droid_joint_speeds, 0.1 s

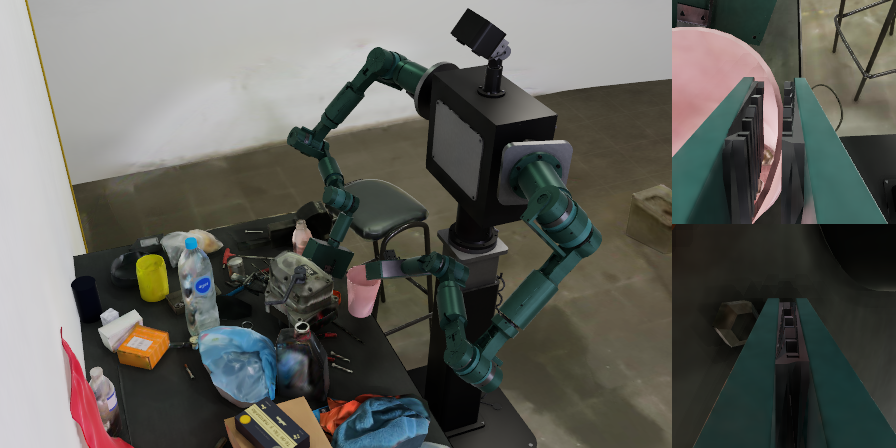R joints -60 69 17 -97 3 70 -14, 383 -152 17, 53 23 -82, 80 18 57, 0. L joints 44 71 2 -115 -14 50 -27, 226 -10 164, 13 -76 -64, -98 0 -19, 8. Camera 866 1413 1391, -28 -78 -56, -94 34 0

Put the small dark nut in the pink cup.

[-0.01, -0.01, -0.01, -0.04, -0.01, 0.02, 0.01, 1.00, 0.00, 0.00, 0.00, 0.00, 0.00, 0.00, 0.00, 0.96]
